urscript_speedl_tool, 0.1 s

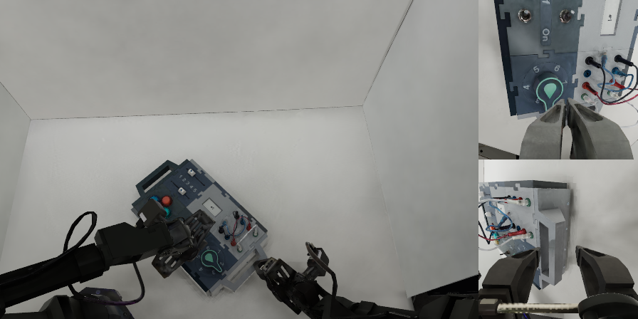R 66 911 176, -51 71 48, 52 70 -48, 47. L -88 823 220, 22 95 21, 68 -30 66, 0. Camera 1013, 1 88 47, 100 -1 0

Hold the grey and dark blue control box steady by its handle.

speedl(in_tool([0.006, 0.016, 0.008, -0.05, 0.02, 0.11]), a=5) # right
rq_move(82) # right
speedl(in_tool([-0.020, -0.008, 0.022, 0.09, -0.01, -0.04]), a=5) # left
rq_move(255) # left
